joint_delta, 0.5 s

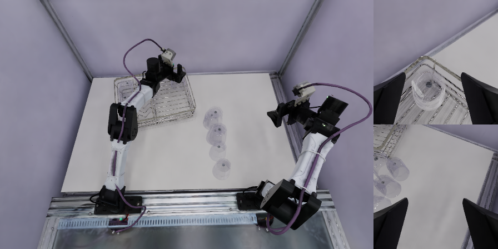R joints -37 63 62 -37 -56 -34, 298 -366 279, 85 40 -34, 43 -90 0, 90. L joints -17 144 121 11 23 4, 652 40 161, 75 -63 -19, -64 -77 2, 89. Camera -156 -6 947, 51 1 -86, -3 -100 -2

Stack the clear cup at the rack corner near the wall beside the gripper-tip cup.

R500500500500500500501 L512535534513538515501
